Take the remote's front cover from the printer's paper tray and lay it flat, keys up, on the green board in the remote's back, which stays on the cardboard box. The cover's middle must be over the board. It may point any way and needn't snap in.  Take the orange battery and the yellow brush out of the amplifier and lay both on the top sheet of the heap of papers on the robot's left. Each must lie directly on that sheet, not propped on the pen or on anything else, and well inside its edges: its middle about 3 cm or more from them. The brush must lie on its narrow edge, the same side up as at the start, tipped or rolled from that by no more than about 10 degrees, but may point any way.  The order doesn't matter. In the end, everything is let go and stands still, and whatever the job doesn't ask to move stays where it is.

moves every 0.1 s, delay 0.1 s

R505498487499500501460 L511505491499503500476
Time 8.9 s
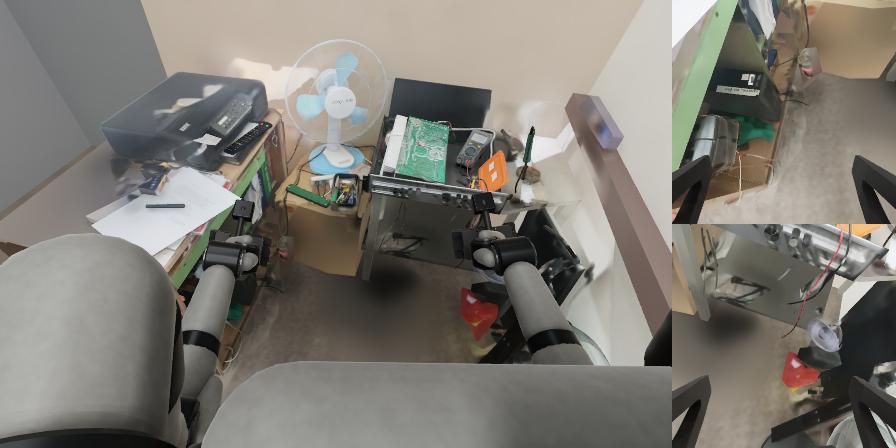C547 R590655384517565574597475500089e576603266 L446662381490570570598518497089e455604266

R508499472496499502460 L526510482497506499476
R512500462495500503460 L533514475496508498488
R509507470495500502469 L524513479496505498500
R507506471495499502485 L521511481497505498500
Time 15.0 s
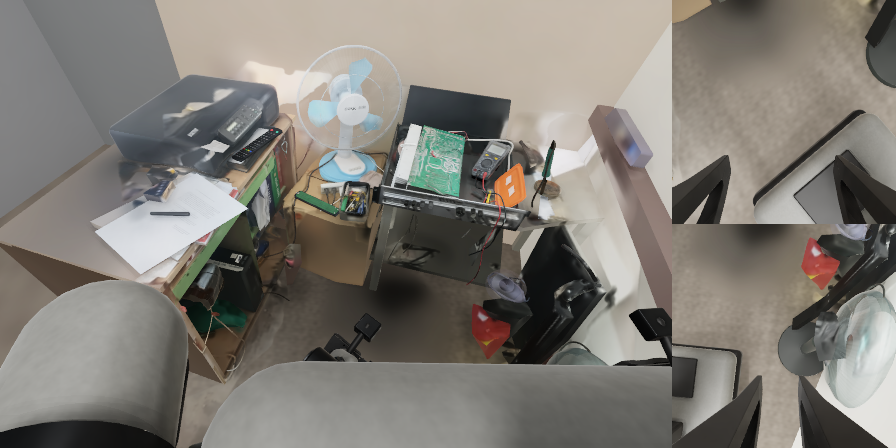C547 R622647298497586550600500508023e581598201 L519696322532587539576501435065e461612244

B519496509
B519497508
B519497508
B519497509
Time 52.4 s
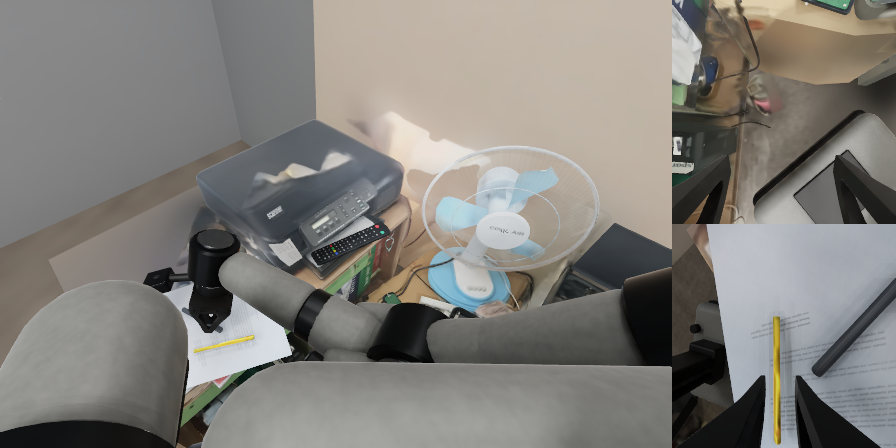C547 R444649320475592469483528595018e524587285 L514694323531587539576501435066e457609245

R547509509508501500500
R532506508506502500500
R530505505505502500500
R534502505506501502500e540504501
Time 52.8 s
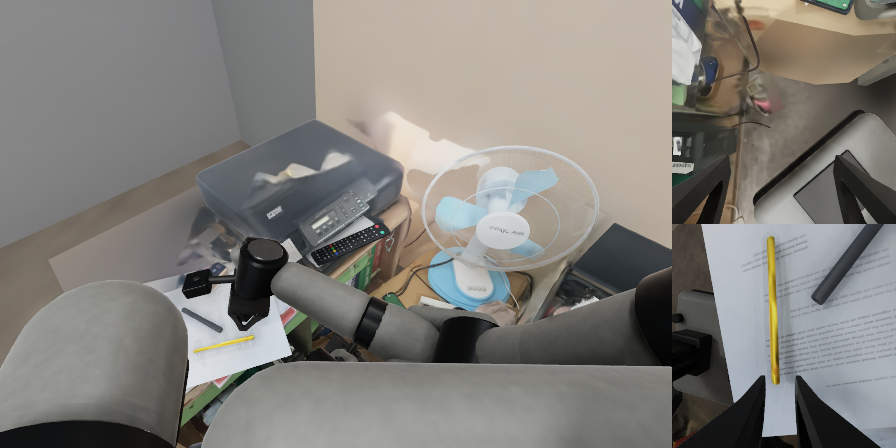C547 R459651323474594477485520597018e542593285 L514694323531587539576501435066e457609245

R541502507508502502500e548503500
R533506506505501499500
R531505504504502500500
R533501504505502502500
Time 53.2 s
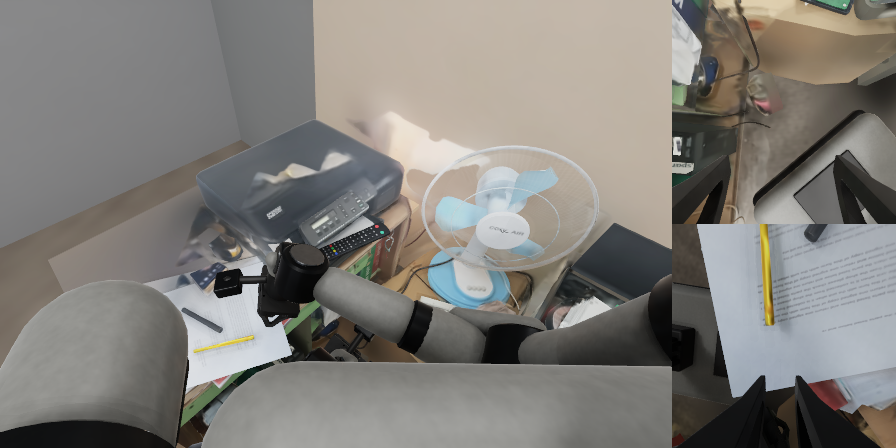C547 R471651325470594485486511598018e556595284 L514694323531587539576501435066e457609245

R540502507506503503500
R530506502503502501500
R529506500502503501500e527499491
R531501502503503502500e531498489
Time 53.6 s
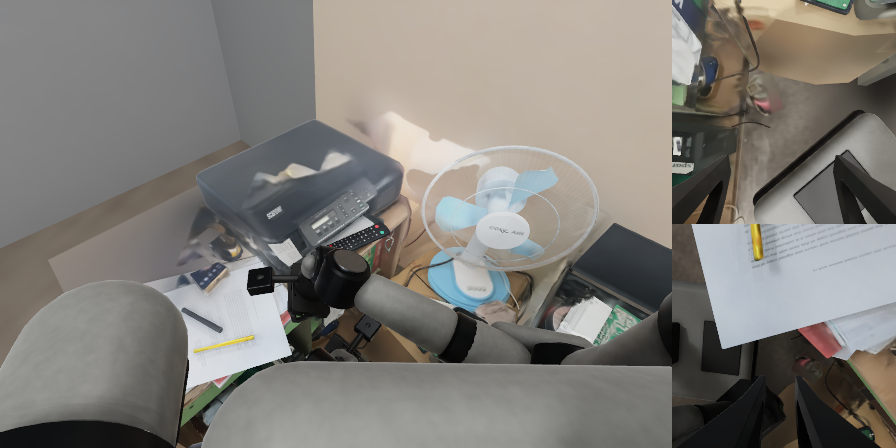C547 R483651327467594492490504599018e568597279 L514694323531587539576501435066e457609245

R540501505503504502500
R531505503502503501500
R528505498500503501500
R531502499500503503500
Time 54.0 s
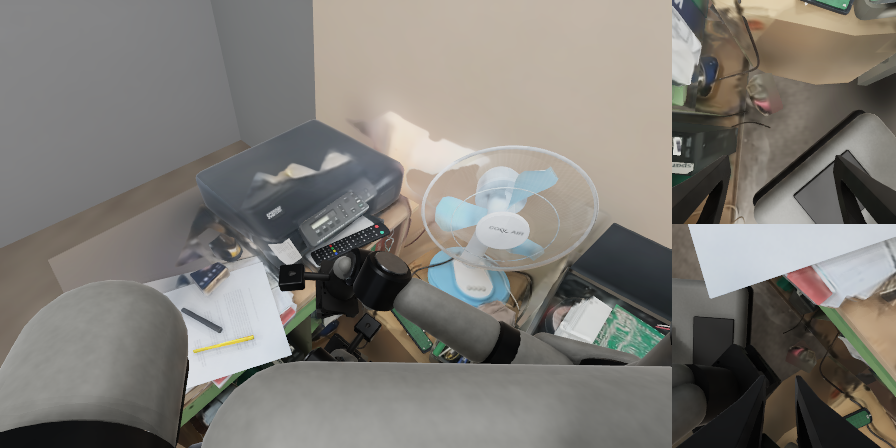C547 R495650329464593498495500600018e578596274 L514694323531587539576501435066e457609245

R540500504501505503500
R530504501501504501500
R526505496499503501500
R529502498499504503500
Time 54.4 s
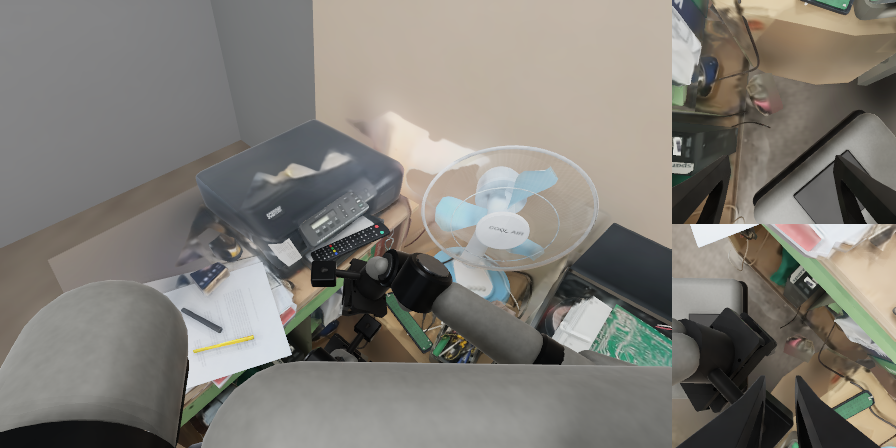C547 R507650330460592501501499600018e587596267 L514694323531587539576501435066e457609245

R540501503501506502500
R528502499500503501500
R525503495499502502500e518492488
R530502498499504503500
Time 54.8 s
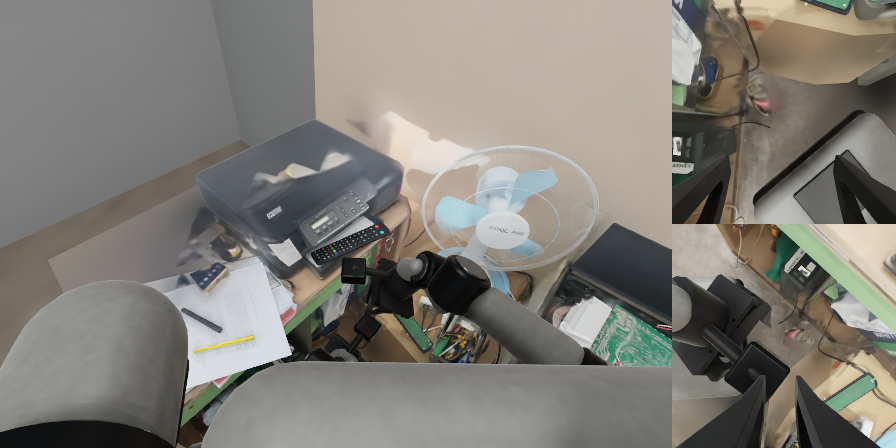C547 R518650331457590504507499600018e593595260 L514694323531587539576501435066e457609245

R541501503501506502500
R526502498500503501500
R523504492499502502500
R529501494499504504500
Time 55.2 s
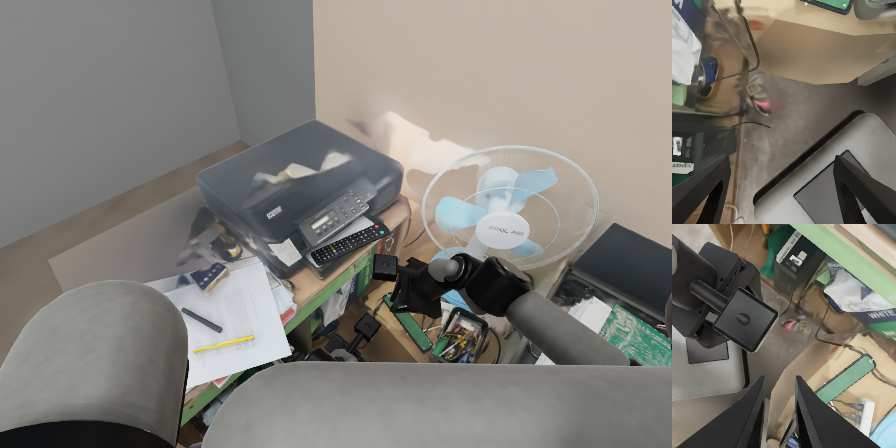C547 R530649332454588507513499599018e600592254 L514694323531587539576501435066e457609245

R540502498500506502500e522484482
R524503494499503501500e517485491
R523502492500502501500
R529499493501503503500
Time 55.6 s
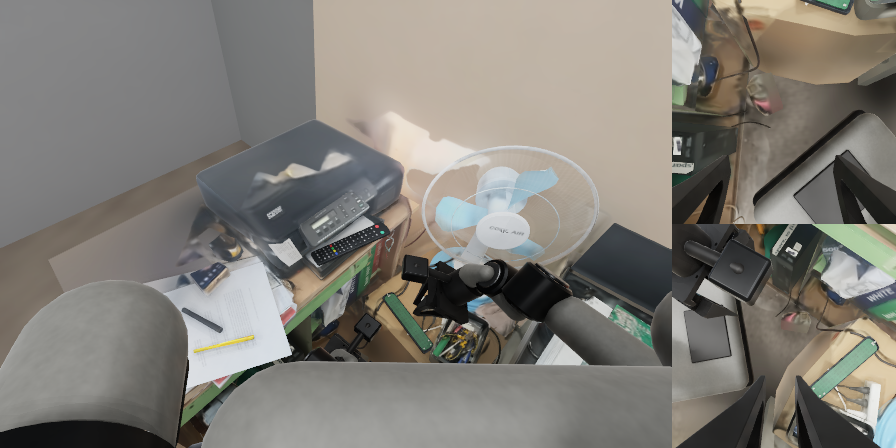C547 R542649332451587510520500598018e606588248 L514694323531587539576501435066e457609245

R538503491500505502500
R523505489499503502500
R520504488499502503500e510488486
R526500488500503504500e511486482
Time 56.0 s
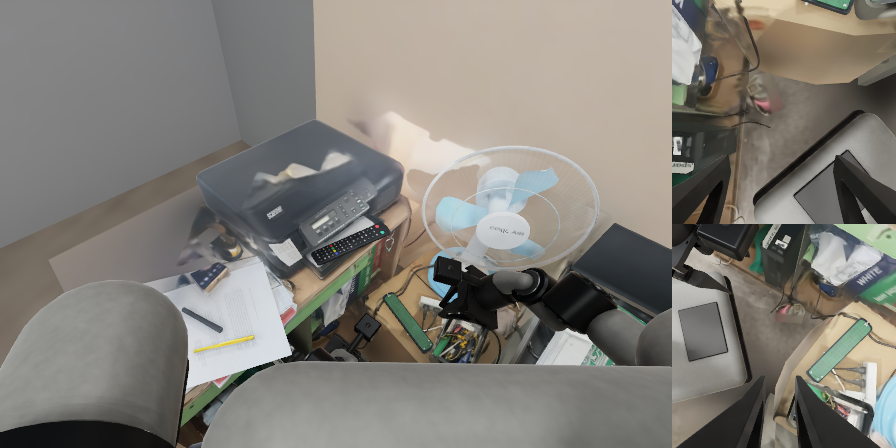C547 R554649330448584515526499597018e609585240 L514694323531587539576501435066e457609245

R538502489501504501500
R522505487499502501500
R520508483498503503500
R526503484500503504500
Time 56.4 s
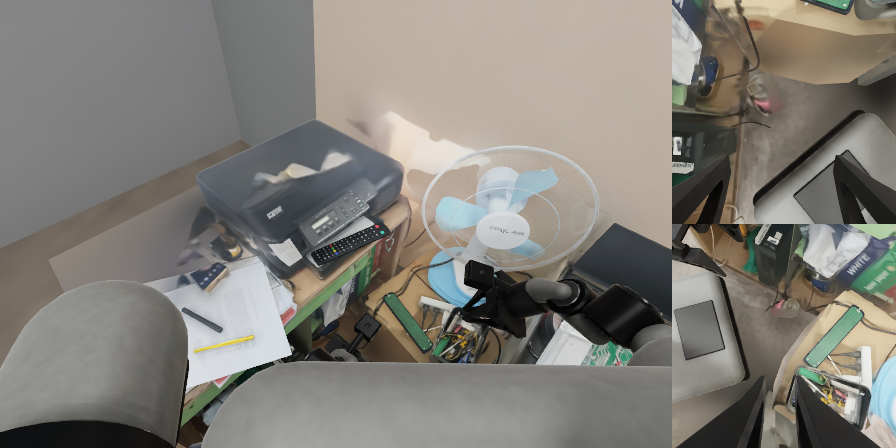C547 R565648327447582519530497595018e611582233 L514694323531587539576501435066e457609245

R535504483499505503500
R519505484498503503500
R519504485499503503500
R525501484500503504500
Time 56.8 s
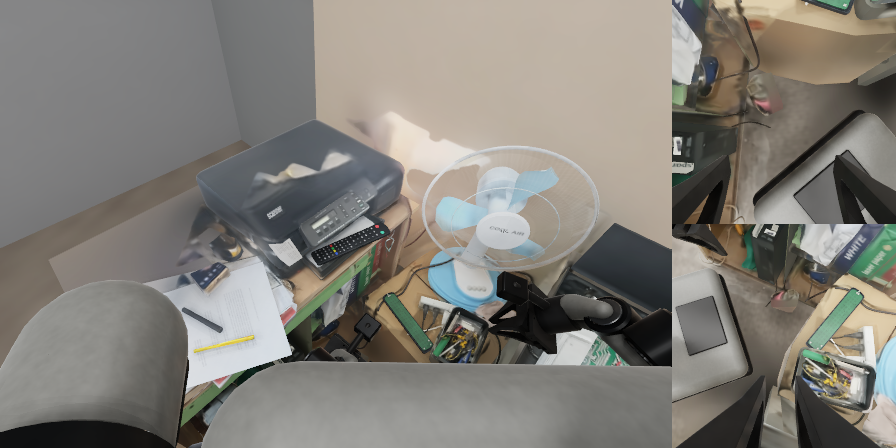C547 R576649322445581522535498594018e609583224 L514694323531587539576501435066e457609245

R534502482500505503500
R520504484499503503500e482512482
R519502486500503503500e480514484
R526500487501504503500
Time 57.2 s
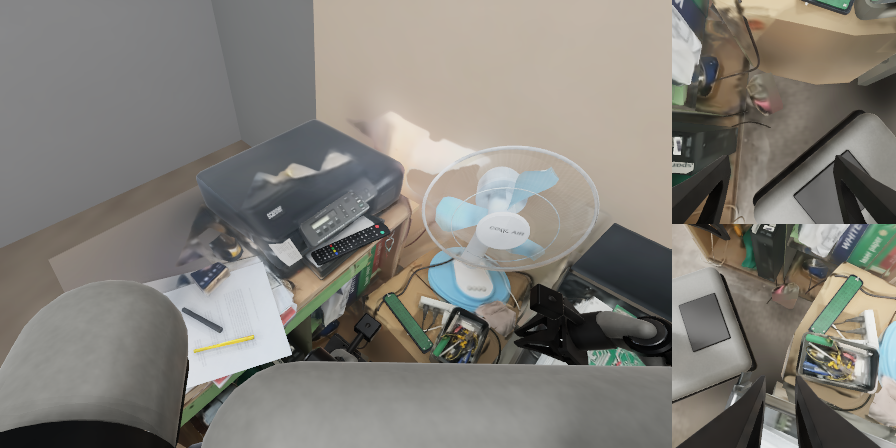C547 R586649316443579524539499592018e604585216 L514694323531587539576501435066e457609245

R535500485501506502500
R521502487500503503500e481512491
R519502485500503502500e479515492
R525500486501505501500
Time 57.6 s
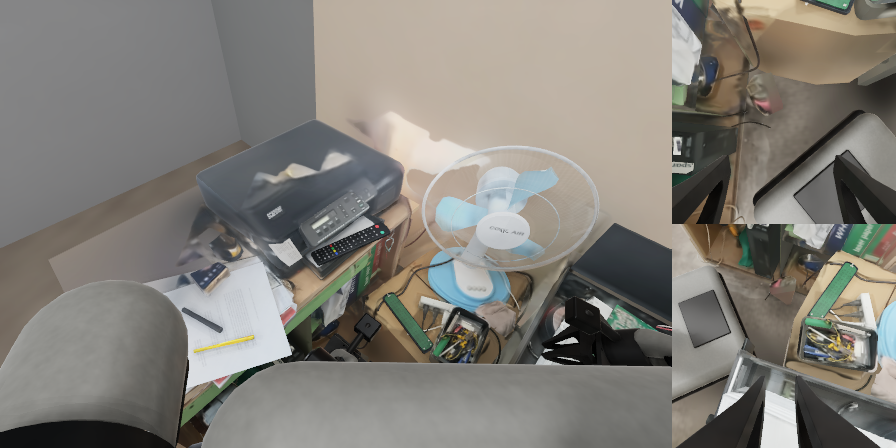C547 R597649310443577528543500590018e598588212 L514694323531587539576501435066e457609245

R533500484500506500500
R521502487499503501500
R519502485499503500500e486509497
R524501483499505498500e484510497
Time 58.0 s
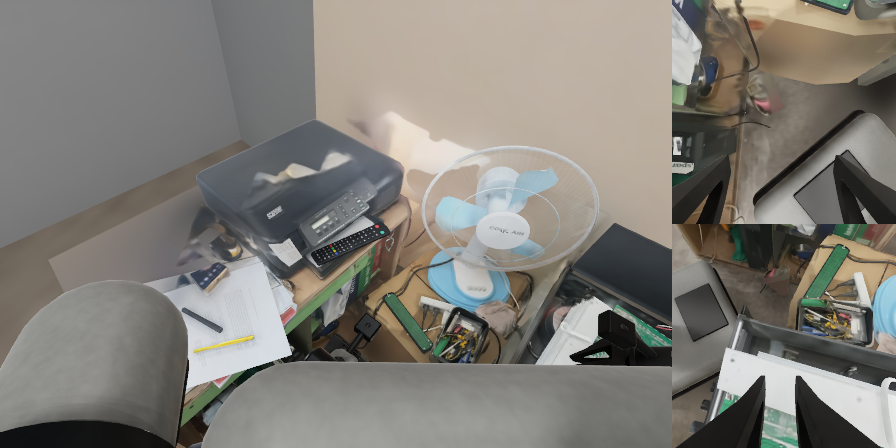C547 R607649305445577531548500588018e594590210 L514694323531587539576501435066e457609245

R532502481499507497500
R521502487499504498500
R520503485498504497500
R524504480497505495500e490504497
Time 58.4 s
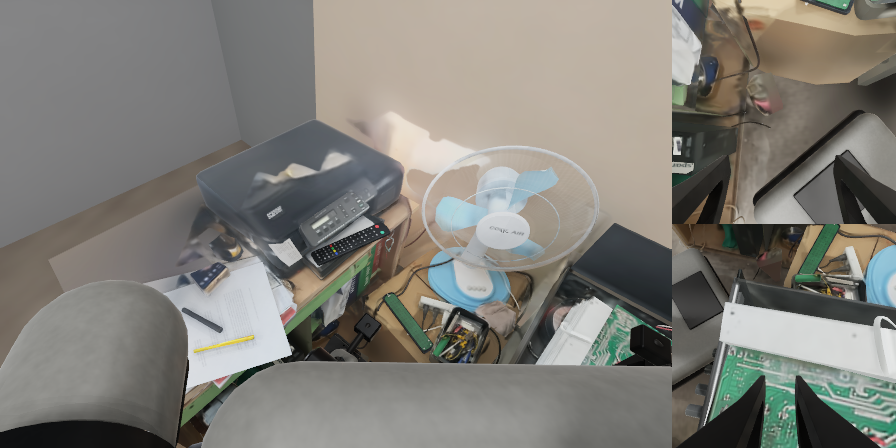C547 R617650299450580534555499584018e590592209 L514694323531587539576501435066e457609245

R531504476496507493500e488505497
R519504484498505497500
R518503485497504495500
R523504479495506492500
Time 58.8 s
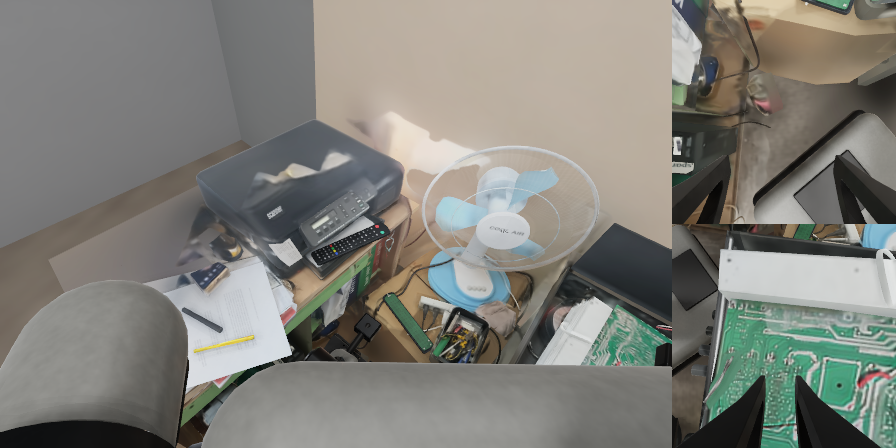C547 R627651291459585533560498580018e586593207 L514694323531587539576501435066e457609245

R526504476495507490500e487505497
R525507475494508490500e484508499
R524507476494508490500
R522503483496506491500
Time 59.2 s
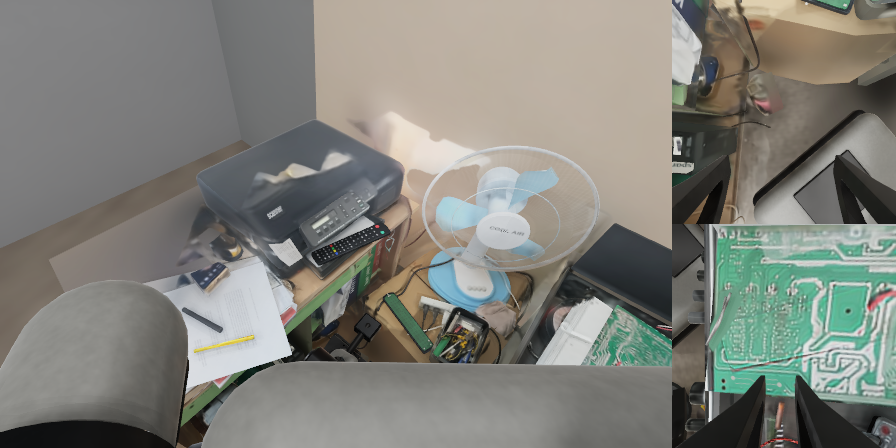C547 R637654280474592529568496574018e582595206 L514694323531587539576501435066e457609245

R521507483496506491500e489508504
R522514478495507491500e486511507
R521514481496507492500
R518520487498504494500
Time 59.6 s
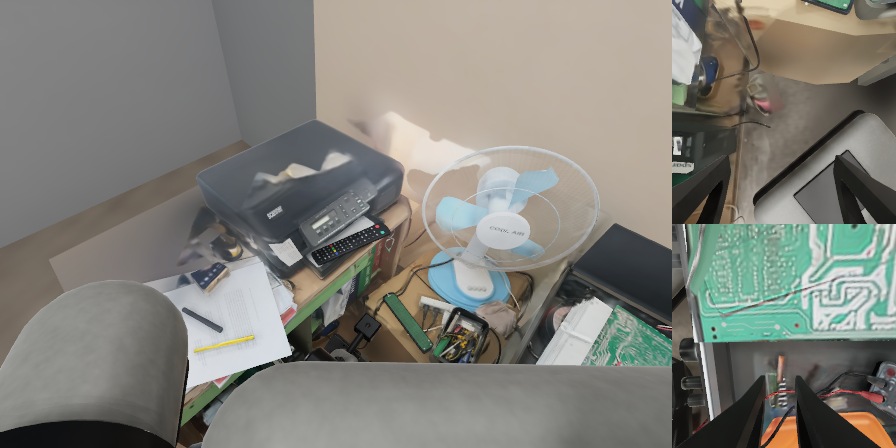C547 R646658272489597523573492568018e579597206 L514694323531587539576501435066e457609245

R513524492499502497500e496510514
R508526493499501499500e494512518
R504513501
R501512502
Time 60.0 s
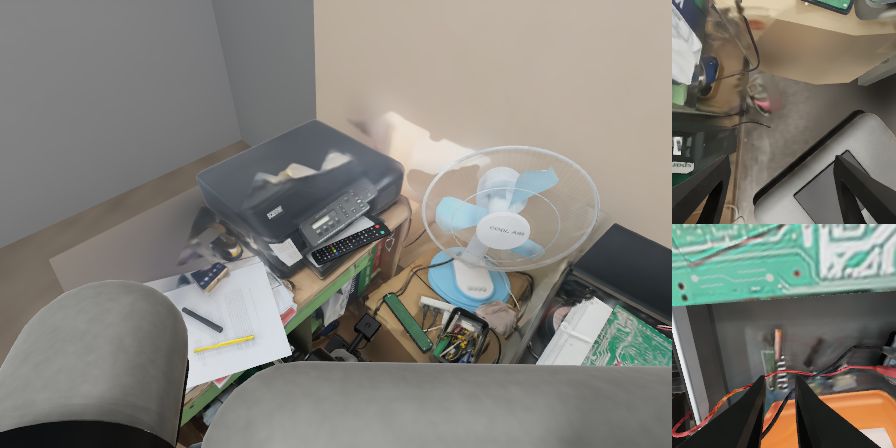C547 R652666267495598521575490565018e577600210 L514694323531587539576501435066e457609245

R502513501
R502515500e497508515
R503510501e495509517
R501507506
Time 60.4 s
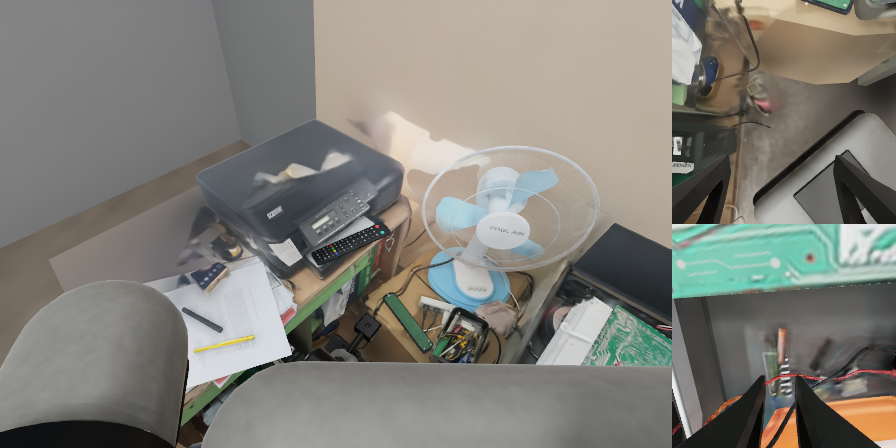C547 R653671267495598521575490565018e577601213 L514694323531587539576501435066e457609245

R501507501
R501508499
R502507501e499504510
R501507503e498505512
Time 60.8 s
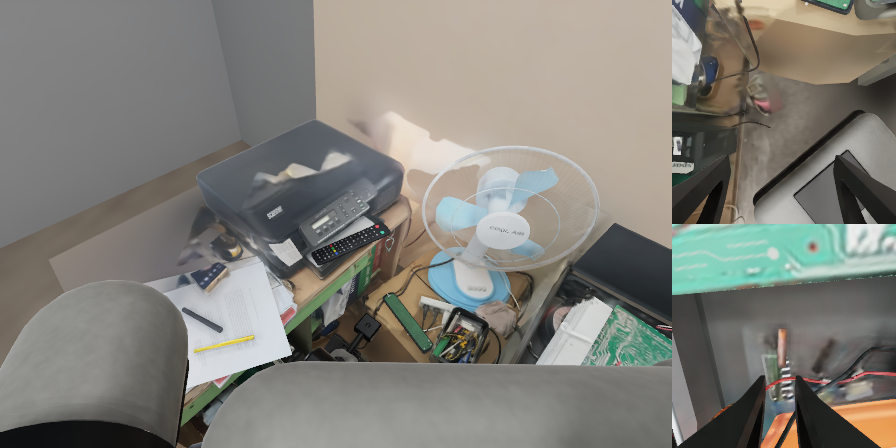C547 R653674265495598521575490565019e577603216 L514694323531587539576501435066e457609245

R500503506
R501501502
hold
hold
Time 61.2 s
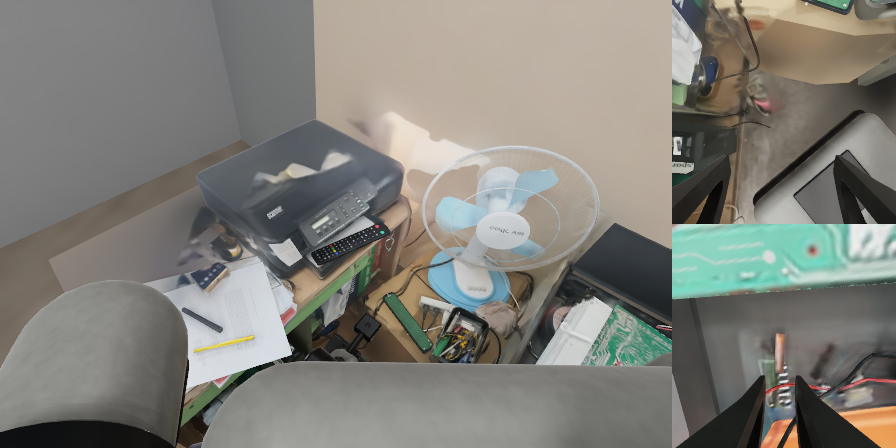C547 R653675266494598521575490565019e576604218 L514694323531587539576501435066e457609245

R501499502
R501499502
hold
hold
hold
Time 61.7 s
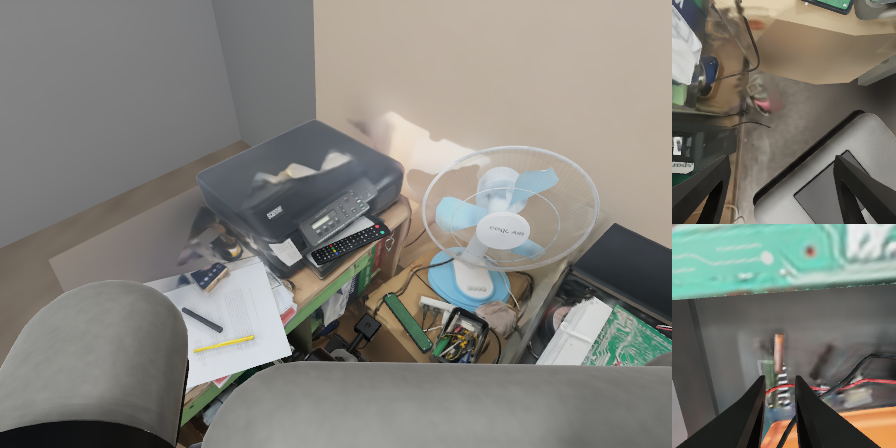C547 R653675266494597522575490565019e577604219 L514694323531587539576501435066e457609245

hold
R500512501
R500523502500500499500
R498519502
R499514504
R503514504501499498500
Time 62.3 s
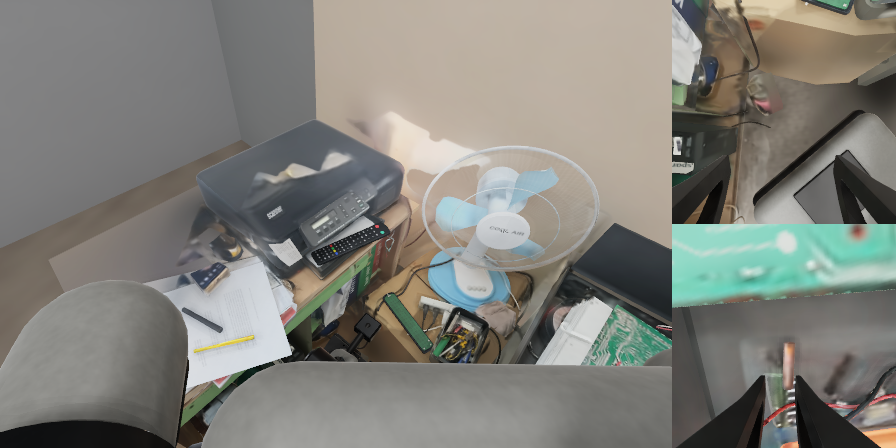C547 R653682266495598521576490564019e577604220 L514694323531587539576501435066e457609245

R501516504e503502512
R499510502e500503510
R499507506
R499507505
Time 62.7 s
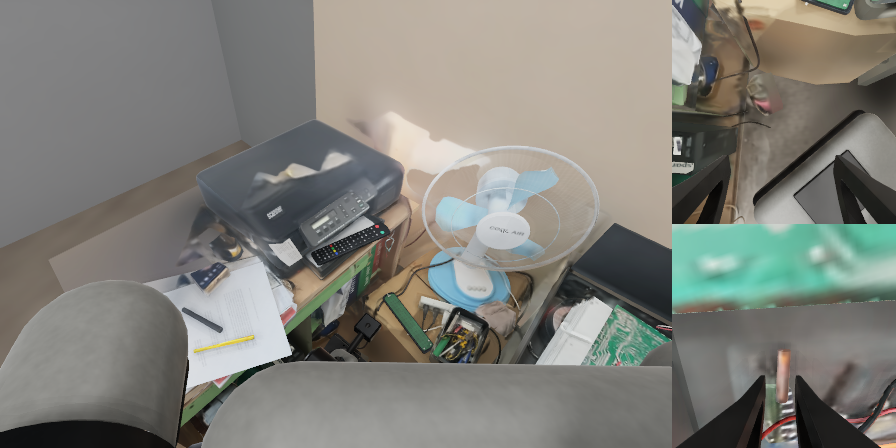C547 R654687267496598522575488566019e579604224 L514694323531587539576501435066e457609245

R499509502
R498509503
R499505503
R501503503
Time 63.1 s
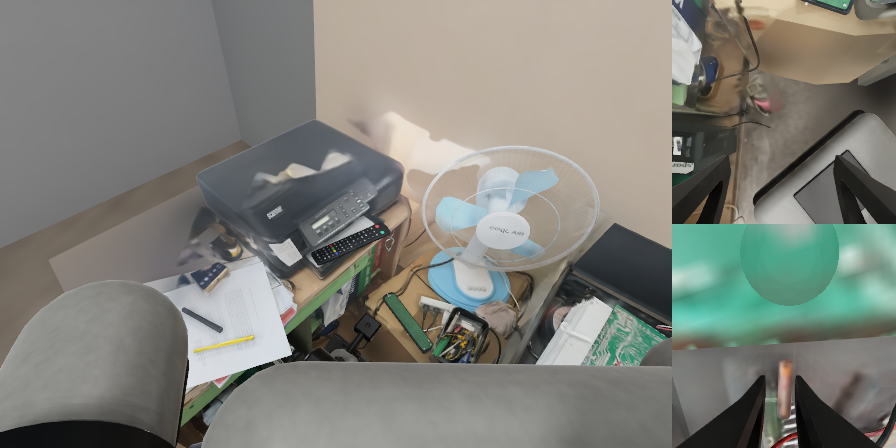C547 R653690267496597522575488565019e579605225 L514694323531587539576501435066e457609245

R500503503
R499504503
R499504503
R500503502
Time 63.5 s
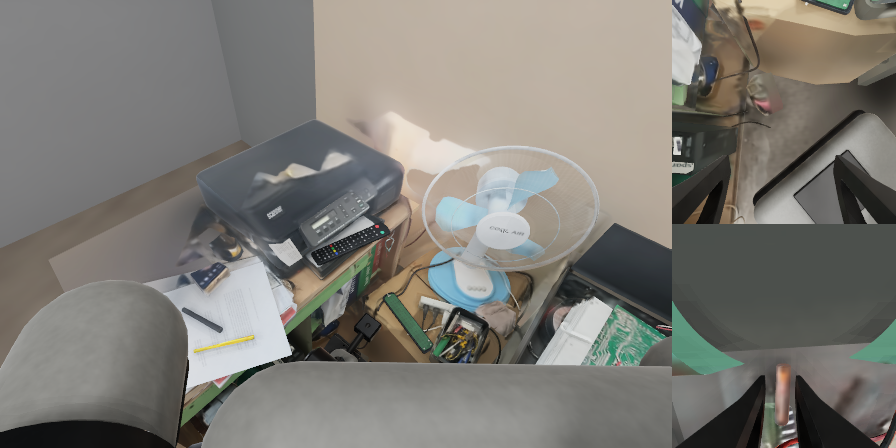C547 R653691267496597522575488565019e580605226 L514694323531587539576501435066e457609245

R499503502
R499503503
R499503502
R499503502
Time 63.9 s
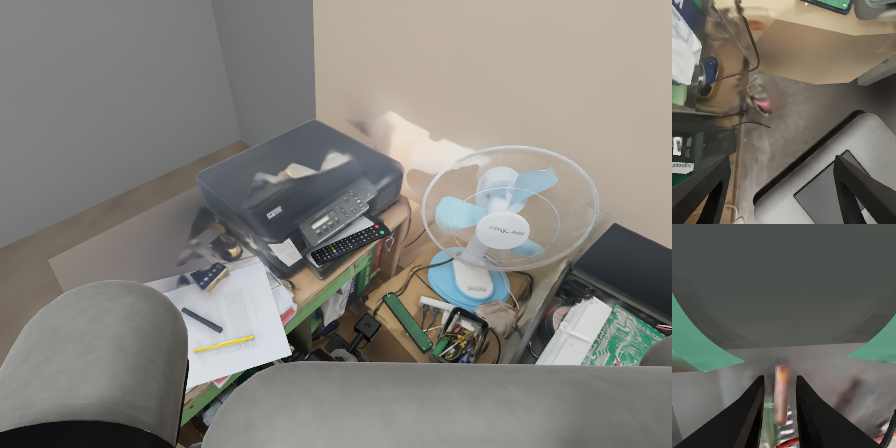C547 R653691268496597522575488566020e580604226 L514694323531587539576501435066e457609245

R499503502
R499503502
R499503502
R499503502
R499503501
R499503501
R499503501
R499503501
R499503501500500500495
R499503501500500500495
R499503501500500499492
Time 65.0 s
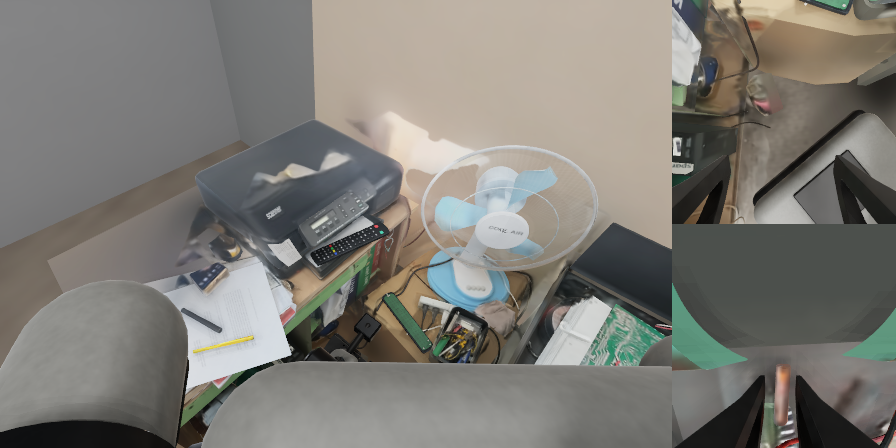C547 R653691268495597522574488566017e580604226 L514694323531587539576501435066e457609245

R500502501500501499493
R500501500500501499494
R499501499499501500495
R498501499499501500495
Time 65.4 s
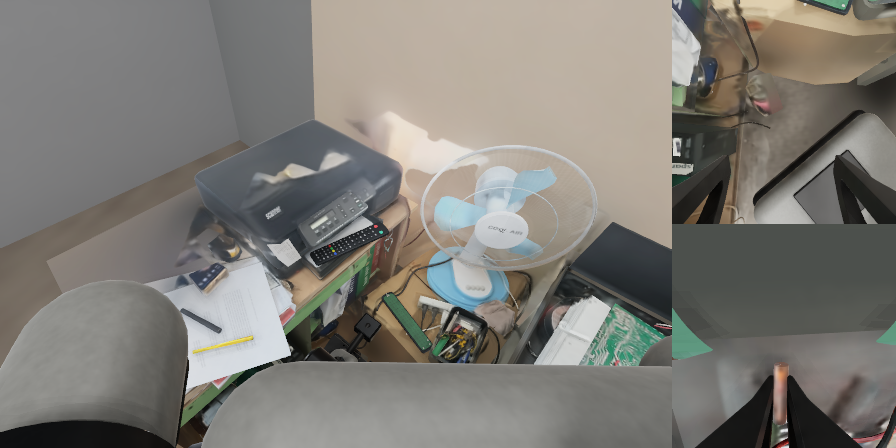C547 R654691268496597522574488566008e580604226 L514694323531587539576501435066e457609245

R498501500500501500495
R498501501500500501495
R498501500500500501495
R499500500500500500506
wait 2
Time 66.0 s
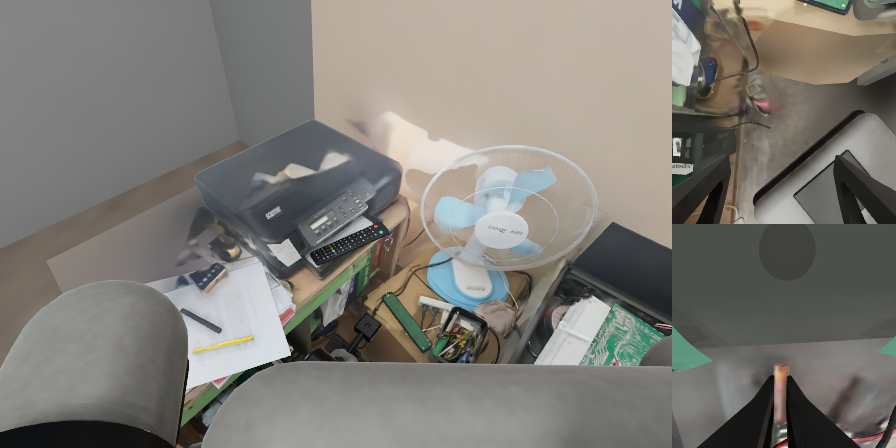C547 R653691268497597522574487566007e580605226 L514694323531587539576501435066e457609245

hold
R498495502
R497490503501500502500
R497487504
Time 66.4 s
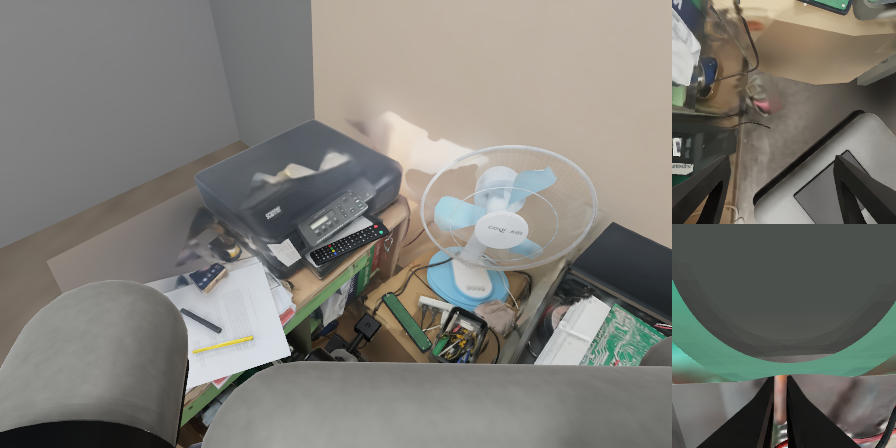C547 R653690269496597522574488566007e579605225 L514694323531587539576501435066e457609245

R499485501501500501500
R497483501
R498482499
R499481496
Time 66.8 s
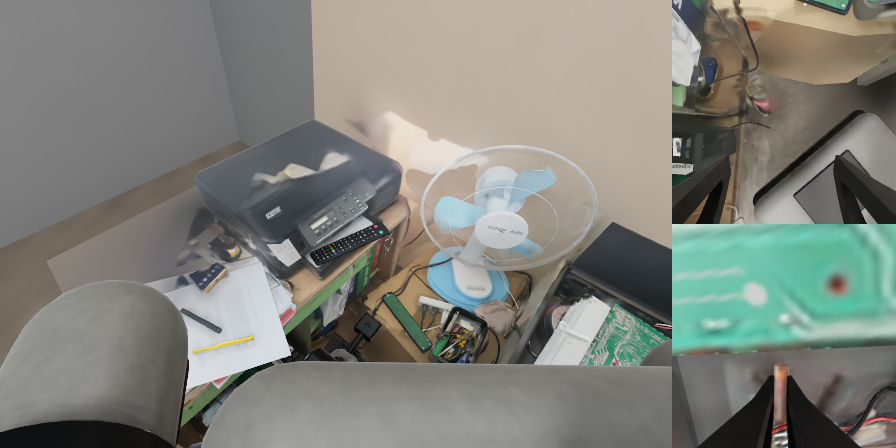C547 R652683270494597523574488566007e577605224 L514694323531587539576501435066e457609245

R498480496499501499500
R498479496
R497478497
R499475497
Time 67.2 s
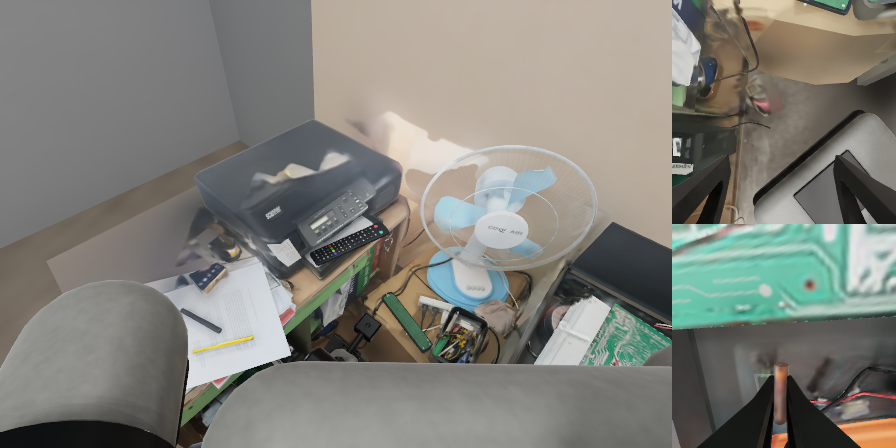C547 R651675269496597523574488566007e574606221 L514694323531587539576501435066e457609245

R500472499
R500471500
R500470500
R500471500
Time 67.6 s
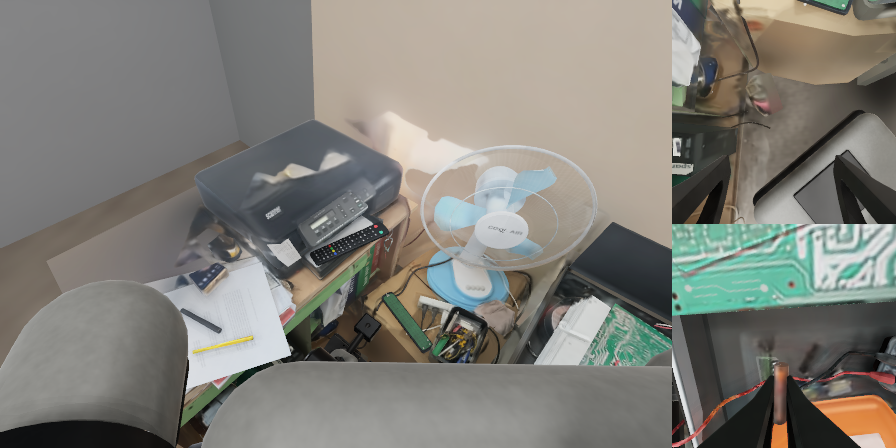C547 R651664269496597523574488566007e572605220 L514694323531587539576501435066e457609245

R500471500
R500483500
R500494499e501498495
Re501498495
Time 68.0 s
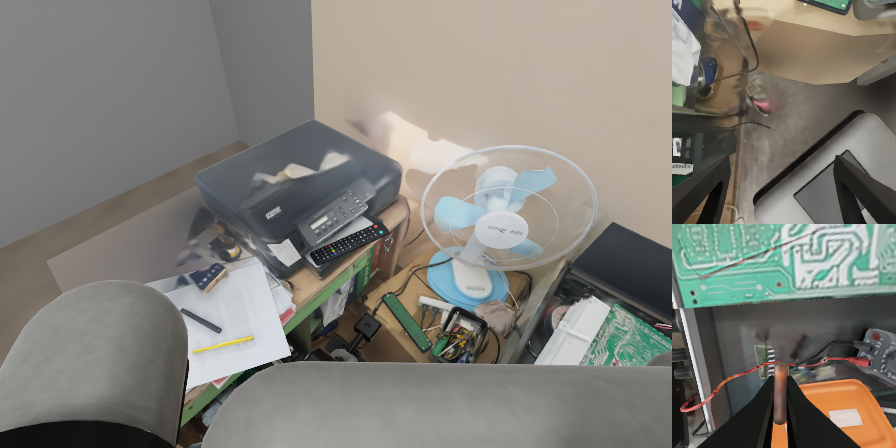C547 R652655270496597523574487566007e571605219 L514694323531587539576501435066e457609245

R499501498
hold
R501499502
hold
hold
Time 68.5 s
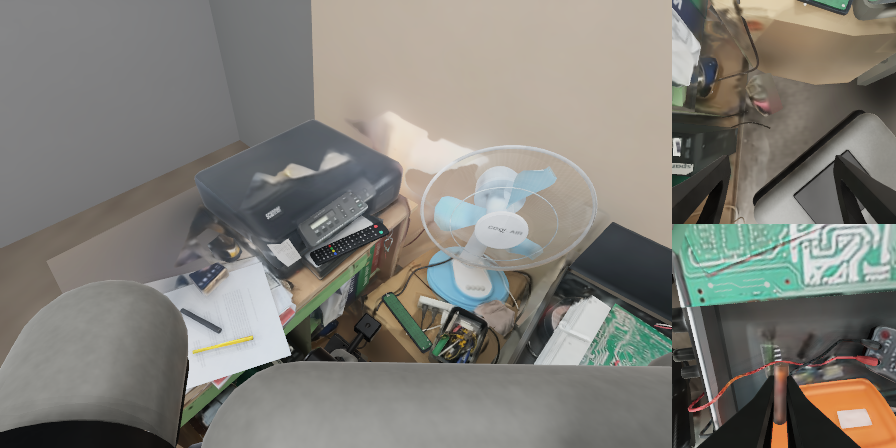C547 R651656269495597522575489565007e571605218 L514694323531587539576501435066e457609245

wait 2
R489497511500497502500
R478496521500494504500
R471494526501493505500
R482497515501496504500e502497491
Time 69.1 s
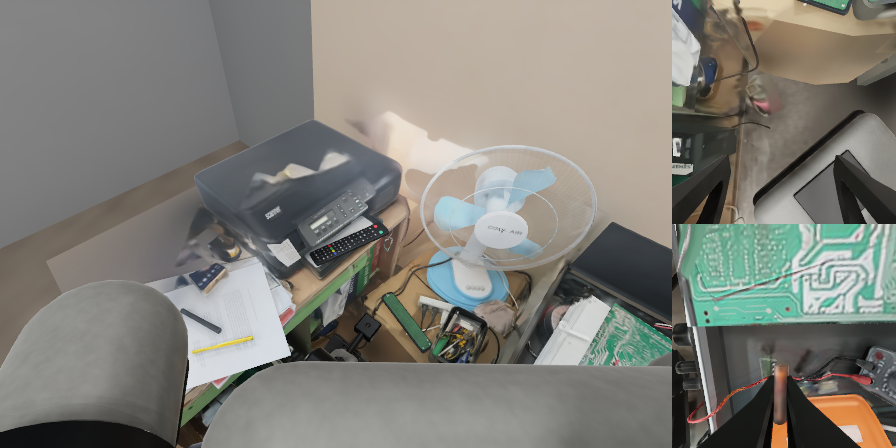C547 R646654274492597522571490570007e571605218 L514694323531587539576501435066e457609245

R482498513501496504500e505495488
R478497515500494504500
R473494523501493505500
R483495516500496504500e508495494
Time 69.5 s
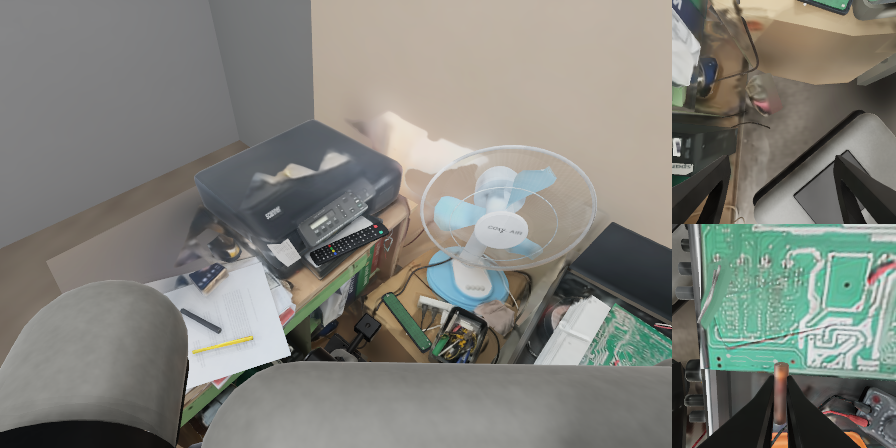C547 R637653282484596523566493575007e571604215 L514694323531587539576501435066e457609245

R483496516501496503500e510493491
R479496516500494503500
R472496522500493504500
R483496513500496503500
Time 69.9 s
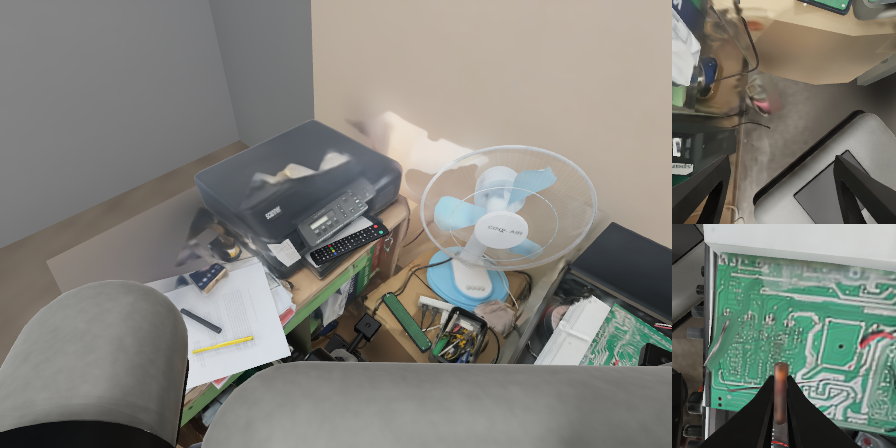C547 R628652289477595523561496579007e574603214 L514694323531587539576501435066e457609245

R483496515501496502500e513492492
R477496517500495502500e516490490
R470497520499492502500
R483497512500496502500
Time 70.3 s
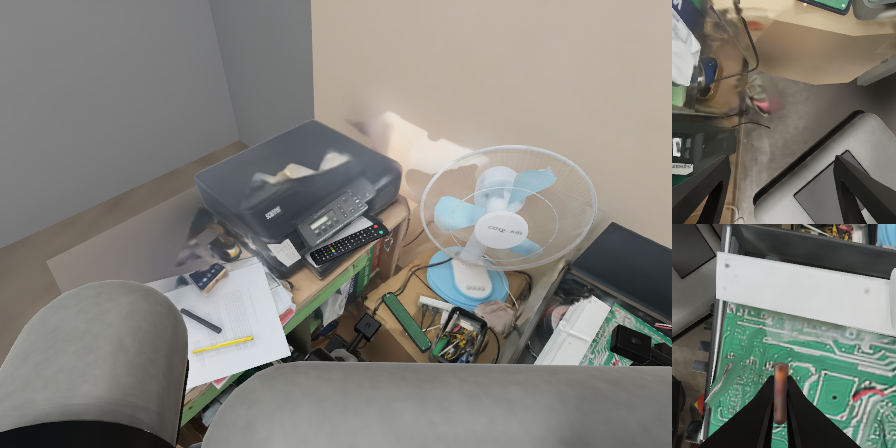C547 R619650297472593521555498583007e578601213 L514694323531587539576501435066e457609245

R483497512500497501500
R476497515500496501500e513493497
R467497521500494501500e518492498
R483498512500496500500
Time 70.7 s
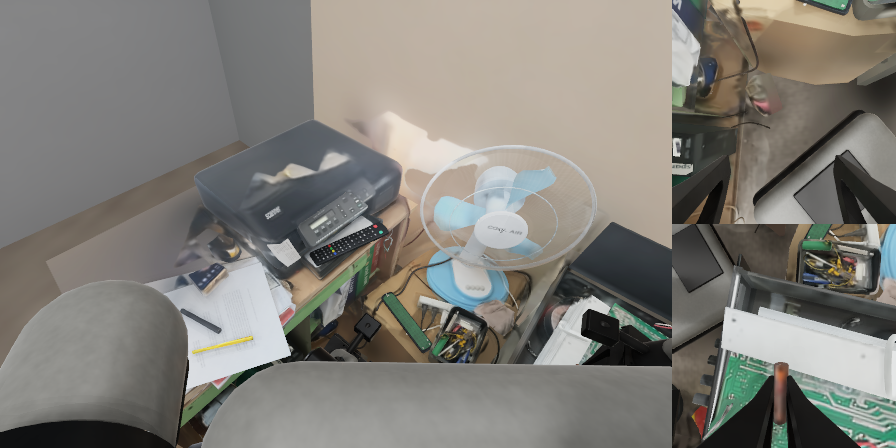C547 R608649305467592520549498587007e580601213 L514694323531587539576501435066e457609245

R482500509499496500500
R477499513499496500500
R468498519500495500500e517494505
R483495514501497499500e519491503
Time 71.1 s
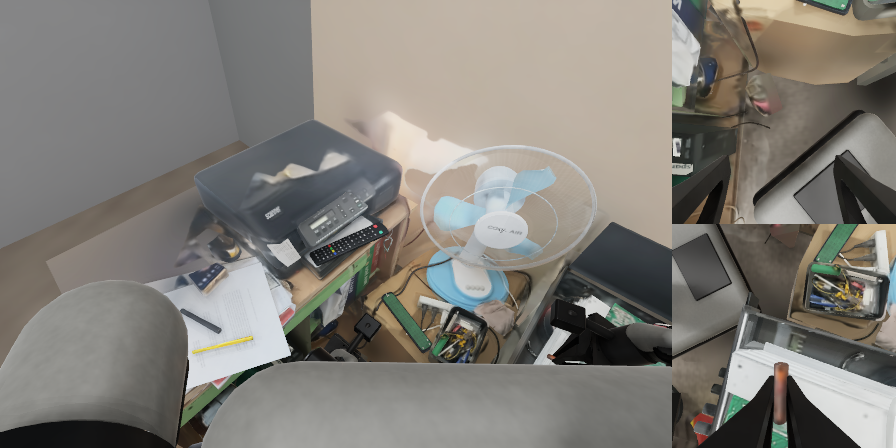C547 R599650308465592517545501589007e583599214 L514694323531587539576501435066e457609245

R484497511500497498500
R476500513500497499500
R466499517500495499500
R484496514501497498500e518493510
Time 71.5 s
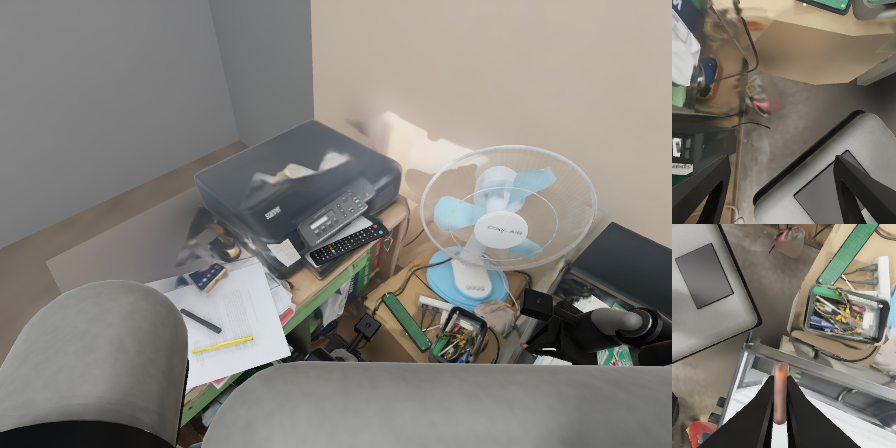C547 R589650313464592515541501591007e589597216 L514694323531587539576501435066e457609245

R483496514501497498500e521490512
R478498515500497498500
R467498517500495499500
R484496514501497498500
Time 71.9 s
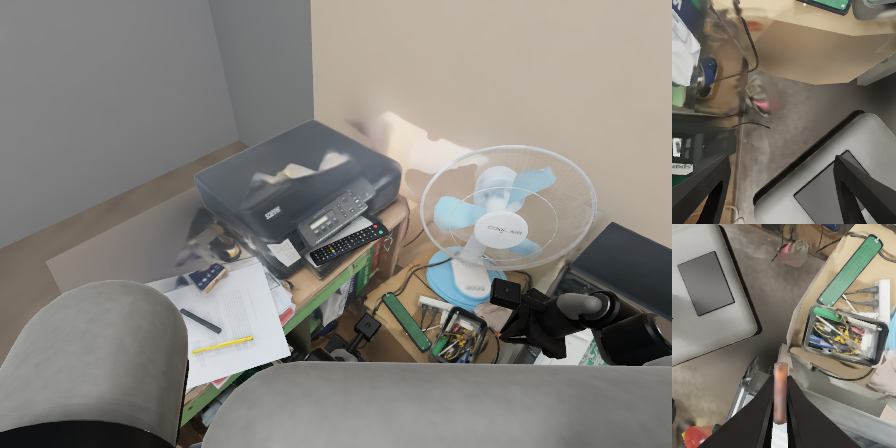C547 R579650318464592513536501593007e595595221 L514694323531587539576501435066e457609245

R484496513501497498500e516492518
R477498514501497498500e518491524
R467497516501495498500
R483495514501497498500
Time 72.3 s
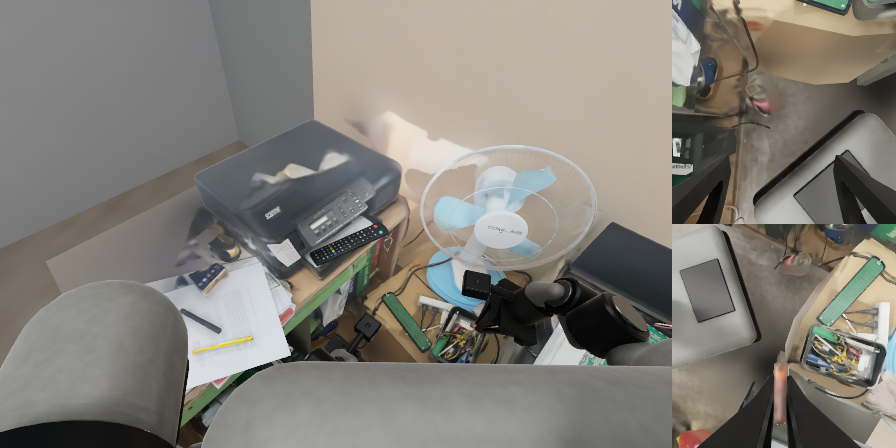C547 R568650323464593510532502595007e600593229 L514694323531587539576501435066e457609245

R483495513501497498500
R476497512501497498500
R466498512501495499500
R484497513502498498500
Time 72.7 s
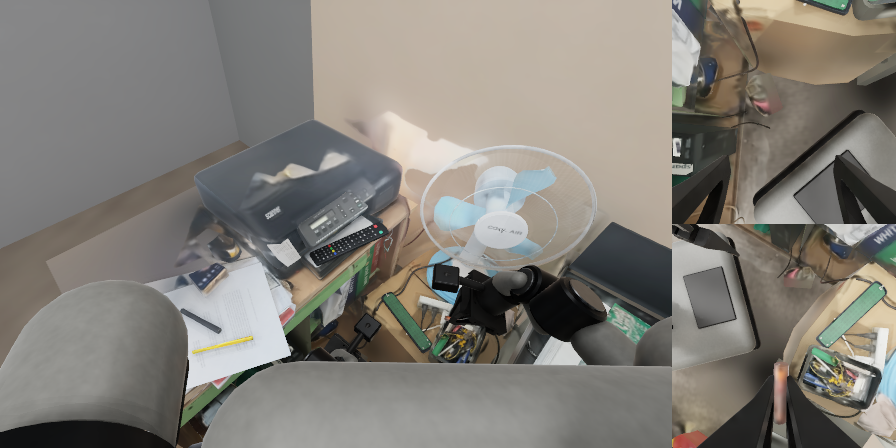C547 R557650326465593508525501597007e602593238 L514694323531587539576501435066e457609245

R483496513502498498500e501497521
R475498511501498498500e498498525
R466498509500495499500
R484496512502498499500
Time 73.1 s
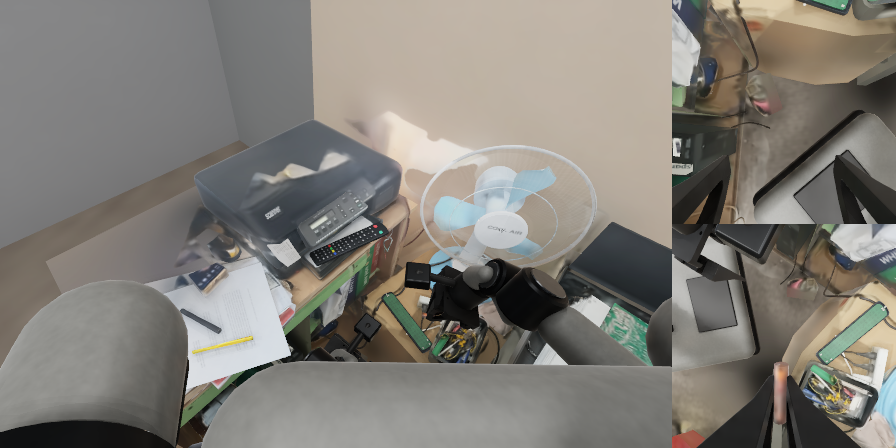C547 R546650328466594506520501598007e602592246 L514694323531587539576501435066e457609245

R481496510502498499500
R472499506501497499500
R461498505500495500500
R479496508e493499520
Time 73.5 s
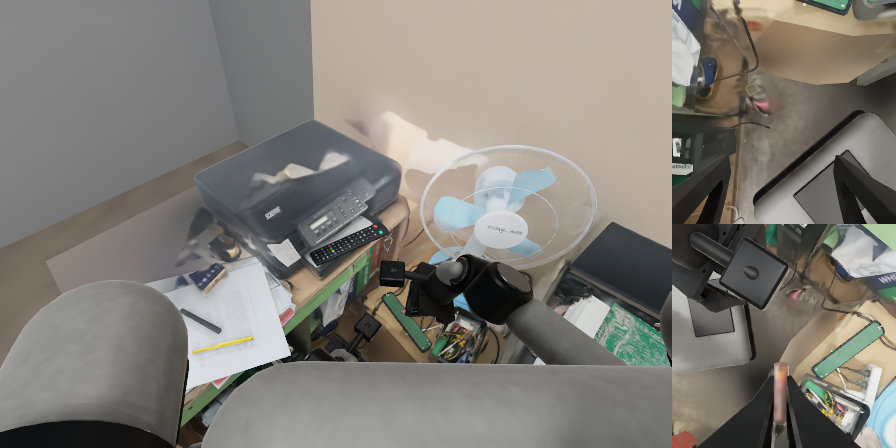C547 R534650330467594505514500599007e598593254 L514694323531587539576501435066e457609245

R478496506501497499500e493498520
R473498504501496498500
R462499501501494499500
R476497504
